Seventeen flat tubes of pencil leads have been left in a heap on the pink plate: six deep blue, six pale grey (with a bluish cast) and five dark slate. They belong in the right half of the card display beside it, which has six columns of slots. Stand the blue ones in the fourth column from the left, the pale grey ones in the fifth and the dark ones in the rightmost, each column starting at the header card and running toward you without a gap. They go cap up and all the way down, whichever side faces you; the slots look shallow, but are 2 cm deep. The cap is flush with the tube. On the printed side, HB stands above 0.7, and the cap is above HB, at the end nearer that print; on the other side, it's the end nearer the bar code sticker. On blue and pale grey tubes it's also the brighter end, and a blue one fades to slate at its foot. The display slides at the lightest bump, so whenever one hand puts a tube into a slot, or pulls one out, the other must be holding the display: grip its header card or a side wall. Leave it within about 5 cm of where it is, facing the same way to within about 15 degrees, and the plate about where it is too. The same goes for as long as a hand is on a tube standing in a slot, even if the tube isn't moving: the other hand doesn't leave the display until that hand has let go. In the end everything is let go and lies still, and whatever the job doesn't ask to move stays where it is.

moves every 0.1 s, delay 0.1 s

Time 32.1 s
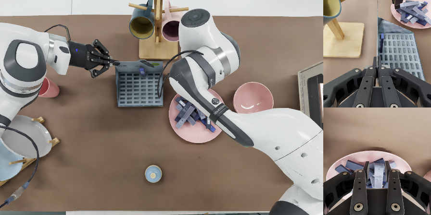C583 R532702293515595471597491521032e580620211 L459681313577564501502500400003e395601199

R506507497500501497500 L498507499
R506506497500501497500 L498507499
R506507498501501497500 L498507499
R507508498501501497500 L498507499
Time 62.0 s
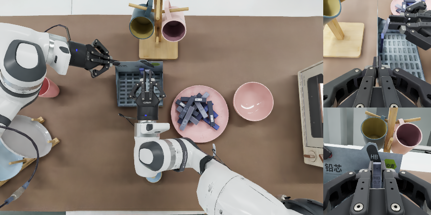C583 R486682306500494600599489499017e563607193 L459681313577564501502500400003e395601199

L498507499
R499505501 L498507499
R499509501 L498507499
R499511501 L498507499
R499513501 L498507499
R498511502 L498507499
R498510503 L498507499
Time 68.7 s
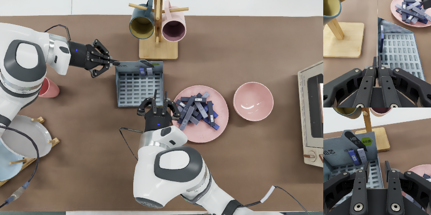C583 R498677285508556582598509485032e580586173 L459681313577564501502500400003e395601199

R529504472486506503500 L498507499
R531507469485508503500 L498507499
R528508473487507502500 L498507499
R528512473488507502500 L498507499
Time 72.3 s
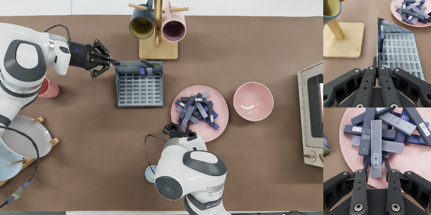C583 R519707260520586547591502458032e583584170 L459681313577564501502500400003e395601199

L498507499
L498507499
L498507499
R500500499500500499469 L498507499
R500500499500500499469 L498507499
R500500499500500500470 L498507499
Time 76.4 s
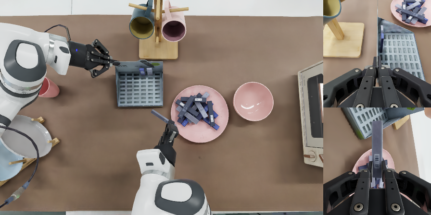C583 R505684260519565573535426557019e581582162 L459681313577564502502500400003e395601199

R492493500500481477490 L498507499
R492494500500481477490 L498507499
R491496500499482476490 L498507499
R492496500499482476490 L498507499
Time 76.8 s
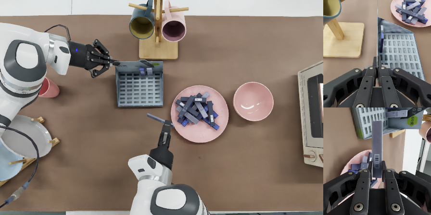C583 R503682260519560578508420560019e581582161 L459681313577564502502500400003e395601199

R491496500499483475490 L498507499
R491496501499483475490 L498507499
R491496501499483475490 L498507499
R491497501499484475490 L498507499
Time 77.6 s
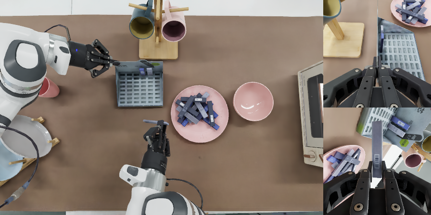C583 R498678260518550585453429552019e579583163 L459681313577564502502500400003e395601199

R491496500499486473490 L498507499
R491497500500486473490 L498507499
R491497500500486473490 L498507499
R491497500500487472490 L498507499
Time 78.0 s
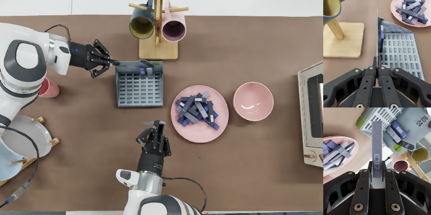C583 R496676261518545588430443543019e578584165 L459681313577564502502500400003e395601199

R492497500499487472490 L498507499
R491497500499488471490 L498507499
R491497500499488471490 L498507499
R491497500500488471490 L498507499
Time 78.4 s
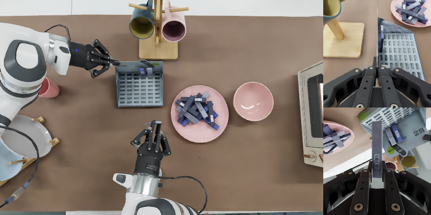C583 R493674261518539590413463533019e576584166 L459681313577564502502500400003e395601199

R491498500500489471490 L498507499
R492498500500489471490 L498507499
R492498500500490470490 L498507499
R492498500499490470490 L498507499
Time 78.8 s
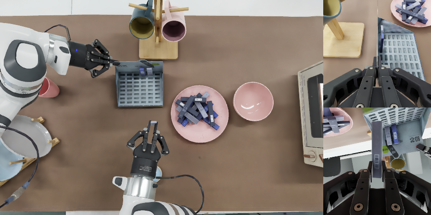C583 R491673261517533593403487522019e575585167 L459681313577564502502500400003e395601199

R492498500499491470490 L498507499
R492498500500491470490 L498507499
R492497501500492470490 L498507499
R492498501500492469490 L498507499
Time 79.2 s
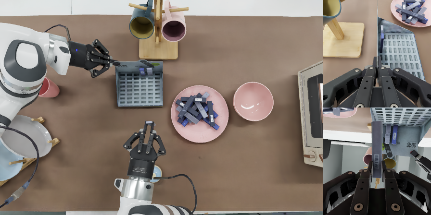C583 R488671260517528595402513514019e573586169 L459681313577564502502500400003e395601199

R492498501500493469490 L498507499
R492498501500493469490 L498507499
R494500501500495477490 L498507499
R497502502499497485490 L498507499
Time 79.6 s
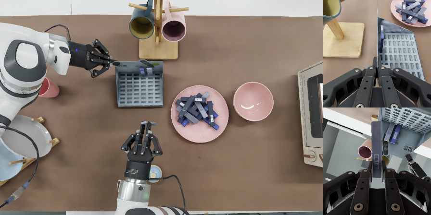C583 R486669260516522596408538507019e572587170 L459681313577564502502500400003e395601199

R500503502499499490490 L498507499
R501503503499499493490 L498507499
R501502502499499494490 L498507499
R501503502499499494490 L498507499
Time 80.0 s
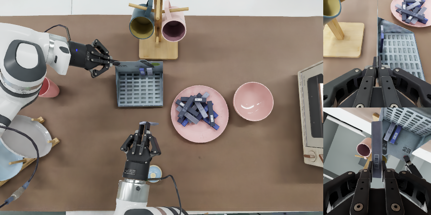C583 R485669260516521596410544506019e571588170 L459681313577564502502500400003e395601199

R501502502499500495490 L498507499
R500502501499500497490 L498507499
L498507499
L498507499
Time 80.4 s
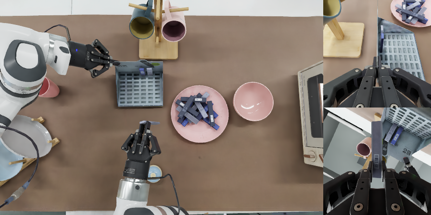C583 R485669261517520596412548505019e571588170 L459681313577564502502500400003e395601199

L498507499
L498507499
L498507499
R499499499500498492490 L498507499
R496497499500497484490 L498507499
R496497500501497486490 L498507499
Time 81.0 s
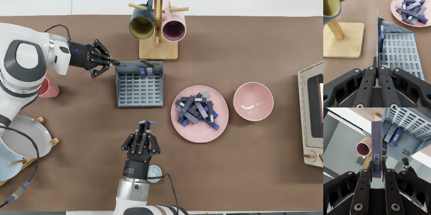C583 R485669261517520596415552504019e570588171 L459681313577564502502500400003e395601199

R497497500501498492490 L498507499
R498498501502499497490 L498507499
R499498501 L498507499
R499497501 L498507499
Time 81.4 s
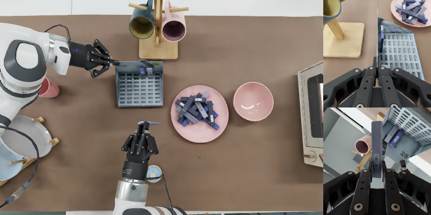C583 R484669260517520597419559502019e570589171 L459681313577564502502500400003e395601199

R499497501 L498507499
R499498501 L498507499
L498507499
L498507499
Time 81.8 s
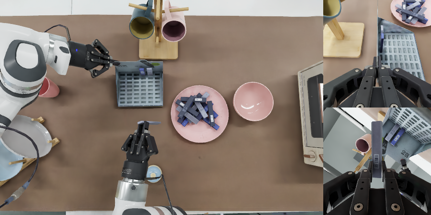C583 R484669261516518597420560502019e570589171 L459681313577564502502500400003e395601199

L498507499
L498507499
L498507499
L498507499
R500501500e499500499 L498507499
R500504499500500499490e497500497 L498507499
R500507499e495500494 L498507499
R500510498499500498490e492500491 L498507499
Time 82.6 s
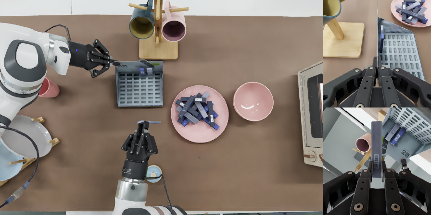C583 R484669261517517597420560503019e569589171 L459681313577564502502500400003e395601199

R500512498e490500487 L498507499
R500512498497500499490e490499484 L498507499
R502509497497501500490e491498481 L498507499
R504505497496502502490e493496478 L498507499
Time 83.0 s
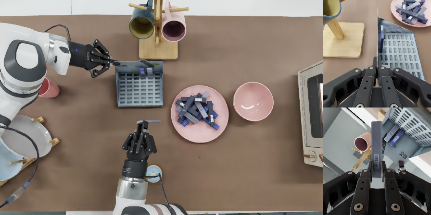C583 R483672261516515598423564503019e565590168 L459681313577564502502500400003e395601199

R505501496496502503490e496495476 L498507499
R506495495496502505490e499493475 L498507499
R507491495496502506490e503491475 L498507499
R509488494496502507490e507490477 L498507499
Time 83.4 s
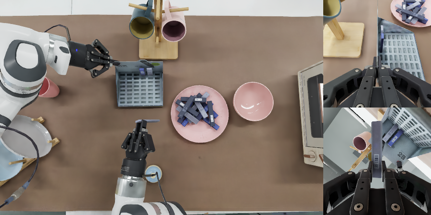C583 R482673262515514598424565503019e561590163 L459681313577564502502500400003e395601199

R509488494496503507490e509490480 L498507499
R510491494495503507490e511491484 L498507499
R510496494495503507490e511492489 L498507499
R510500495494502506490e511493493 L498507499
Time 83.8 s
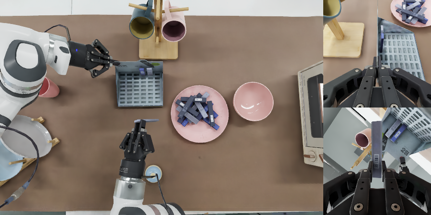C583 R481669262515512598423564504019e560589157 L459681313577564502502500400003e395601199

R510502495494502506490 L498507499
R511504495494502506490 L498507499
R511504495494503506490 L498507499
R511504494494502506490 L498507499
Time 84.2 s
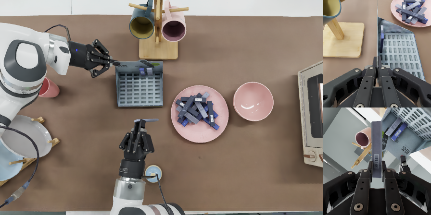C583 R481668262515513598422563504019e560589156 L459681313577564502502500400003e395601199

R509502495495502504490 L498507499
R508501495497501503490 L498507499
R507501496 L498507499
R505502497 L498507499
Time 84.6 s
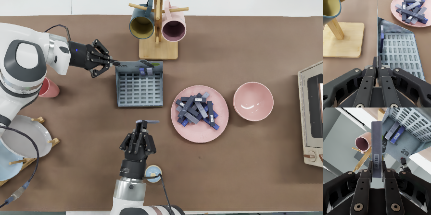C583 R483668261516517597420560503019e562588156 L459681313577564502502500400003e395601199

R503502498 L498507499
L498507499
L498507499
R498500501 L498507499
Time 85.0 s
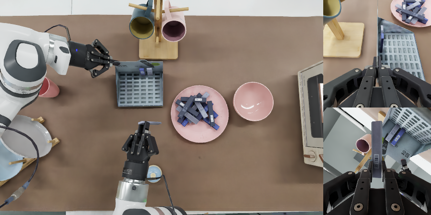C583 R484669260516518597420559503019e563587156 L459681313577564502502500400003e395601199

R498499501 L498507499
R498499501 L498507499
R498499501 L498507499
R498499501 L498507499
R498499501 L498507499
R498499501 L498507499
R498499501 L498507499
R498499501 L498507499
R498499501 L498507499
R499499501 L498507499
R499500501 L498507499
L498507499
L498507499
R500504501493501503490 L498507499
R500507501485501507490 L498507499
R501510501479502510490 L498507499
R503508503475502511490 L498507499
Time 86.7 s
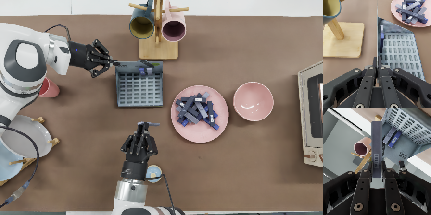C583 R483671260517525595417556500019e564587156 L459681313577564502502500400003e395601199

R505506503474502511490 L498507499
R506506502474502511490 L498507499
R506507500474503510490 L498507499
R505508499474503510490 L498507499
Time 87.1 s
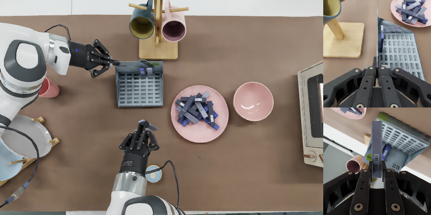C583 R484674260516550585410544491019e568585157 L459681313577564502502500400003e395601199

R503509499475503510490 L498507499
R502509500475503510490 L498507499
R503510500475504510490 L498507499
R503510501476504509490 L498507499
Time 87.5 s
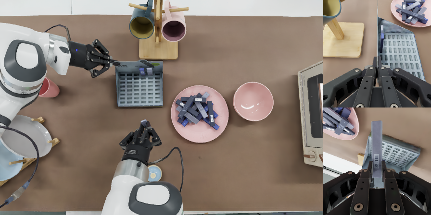C583 R485678260514573567406530487019e571585159 L459681313577564502502500400003e395601199

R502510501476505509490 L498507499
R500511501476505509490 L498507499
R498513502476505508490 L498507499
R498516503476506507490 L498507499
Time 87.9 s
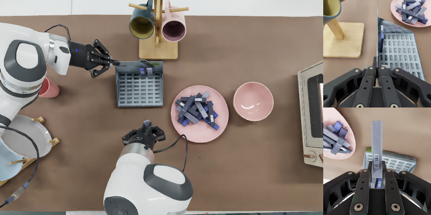C583 R487681258510589545402517488019e571585161 L459681313577564502502500400003e395601199

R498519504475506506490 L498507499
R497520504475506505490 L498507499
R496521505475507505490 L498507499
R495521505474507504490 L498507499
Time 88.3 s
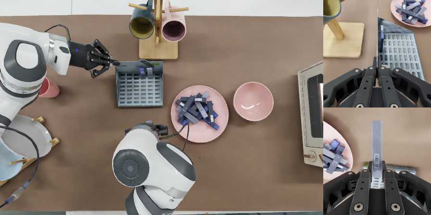C583 R488685258506598520400507493019e569587166 L459681313577564502502500400003e395601199

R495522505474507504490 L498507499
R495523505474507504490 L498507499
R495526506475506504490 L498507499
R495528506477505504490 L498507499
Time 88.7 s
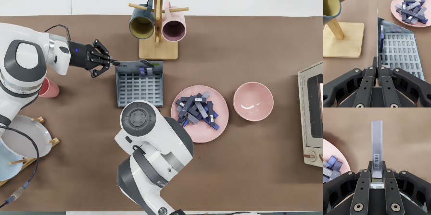C583 R488691257503600494400503502019e565593174 L459681313577564502502500400003e395601199

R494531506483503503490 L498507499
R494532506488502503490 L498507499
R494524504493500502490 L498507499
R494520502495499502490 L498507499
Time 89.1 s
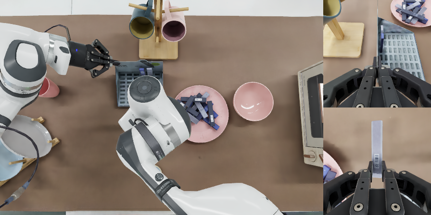C583 R488700258501598478400502507019e561599182 L459681313577564502502500400003e395601199

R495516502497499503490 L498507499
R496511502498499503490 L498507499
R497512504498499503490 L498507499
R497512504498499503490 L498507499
